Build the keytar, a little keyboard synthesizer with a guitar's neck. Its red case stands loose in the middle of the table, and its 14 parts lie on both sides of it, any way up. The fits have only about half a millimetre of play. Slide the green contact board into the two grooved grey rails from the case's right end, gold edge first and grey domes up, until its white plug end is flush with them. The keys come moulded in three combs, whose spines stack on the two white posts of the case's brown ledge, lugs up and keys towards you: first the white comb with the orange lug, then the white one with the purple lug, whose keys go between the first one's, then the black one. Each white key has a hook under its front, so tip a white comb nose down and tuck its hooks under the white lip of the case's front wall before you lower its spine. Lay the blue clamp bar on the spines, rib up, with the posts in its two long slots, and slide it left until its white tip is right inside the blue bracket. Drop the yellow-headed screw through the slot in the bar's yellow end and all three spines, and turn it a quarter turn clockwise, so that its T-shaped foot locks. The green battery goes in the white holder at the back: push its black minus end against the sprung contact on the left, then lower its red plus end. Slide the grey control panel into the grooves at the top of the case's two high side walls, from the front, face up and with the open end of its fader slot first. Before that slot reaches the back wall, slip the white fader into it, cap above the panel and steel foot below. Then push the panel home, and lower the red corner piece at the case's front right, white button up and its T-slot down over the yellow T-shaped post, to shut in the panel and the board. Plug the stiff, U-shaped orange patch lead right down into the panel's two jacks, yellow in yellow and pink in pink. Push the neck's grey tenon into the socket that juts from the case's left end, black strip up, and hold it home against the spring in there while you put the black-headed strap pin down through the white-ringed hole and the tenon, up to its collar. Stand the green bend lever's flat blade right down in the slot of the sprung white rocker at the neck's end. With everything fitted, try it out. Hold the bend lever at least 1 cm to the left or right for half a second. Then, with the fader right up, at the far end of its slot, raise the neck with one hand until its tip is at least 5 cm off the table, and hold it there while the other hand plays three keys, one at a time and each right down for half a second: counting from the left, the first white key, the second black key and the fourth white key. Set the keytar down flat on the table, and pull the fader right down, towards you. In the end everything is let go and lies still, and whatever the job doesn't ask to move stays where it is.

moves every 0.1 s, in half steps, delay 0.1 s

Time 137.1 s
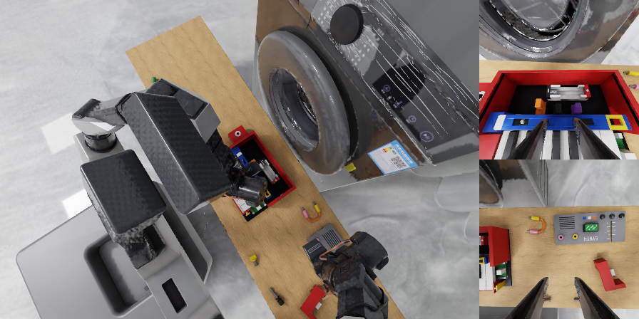C577 R550673221501600500552500415030 L511692284541586529556501417028

hold
L501502503
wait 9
L499502502497500501490
L499506502
L498508503
L500508500
L500508500
